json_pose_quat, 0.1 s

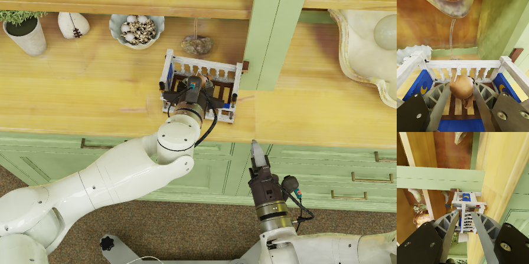R 463 -165 90, 98 18 -1, 0 -4 -100, 22. L 637 -28 112, 86 -15 -48, -18 -98 -1, 31. Camera 85 -26 1048, 40 0 -92, 0 -100 0
{"right": {"position": [0.463, -0.165, 0.090], "rotation": [0.532, -0.553, 0.444, -0.463], "gripper": 0.022}, "left": {"position": [0.637, -0.028, 0.112], "rotation": [0.042, 0.856, -0.079, 0.509], "gripper": 0.031}}

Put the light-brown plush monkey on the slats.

{"left": {"position": [0.636, -0.028, 0.105], "gripper": 0.000}}
